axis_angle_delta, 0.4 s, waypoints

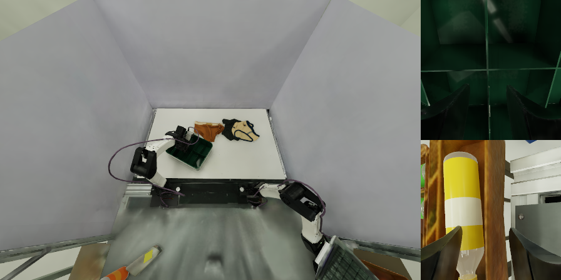R -419 -587 90, -80 -35 -48, 1 80 -61, 52. L 287 201 61, 27 -16 -95, -49 -87 1, 42. Camera -164 -13 964, 52 1 -86, 0 -100 -1

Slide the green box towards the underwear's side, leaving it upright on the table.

right position: 2.1 -1.8 -4.7; rotation: 0.52 -0.61 0.59 14.6; gripper: 5.2
left position: -0.5 0.4 -1.7; rotation: 0.58 0.46 0.67 1.5; gripper: 4.2
